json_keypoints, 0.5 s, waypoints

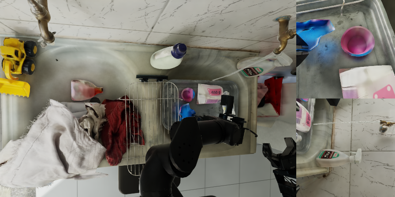R 269 -334 180, 96 15 -25, 15 -99 -2, 107. L 335 -57 9, 11 32 -94, -16 -93 -33, 4. Camera 444 324 717, -2 -21 -98, 0 -98 21
{"right": {"points": [154.8, -351.8, 210.6, 259.9, -271.3, 181.1, 279.0, -396.5, 179.2]}, "left": {"points": [321.2, -94.7, 122.3, 332.6, -68.0, 5.2, 336.5, -45.2, 13.4]}}

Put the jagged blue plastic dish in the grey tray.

{"right": {"points": [154.8, -351.9, 210.7, 259.9, -271.3, 181.1, 279.1, -396.4, 179.2]}, "left": {"points": [318.1, -86.2, 100.8, 329.2, -57.6, -15.6, 332.3, -39.0, -9.0]}}
